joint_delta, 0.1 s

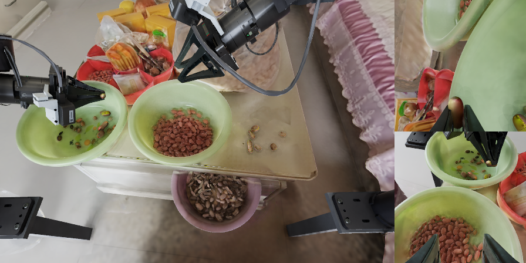R joints 48 104 83 -30 -42 -39, 226 -1 189, -17 80 -58, 98 22 1, 36. L joints -19 79 23 17 45 96, 254 207 92, 30 -85 -44, -49 25 -83, 11. Camera -68 -20 437, 53 -2 -85, -2 -100 1

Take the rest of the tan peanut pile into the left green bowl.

R485460463386546436499 L493511515411471512499
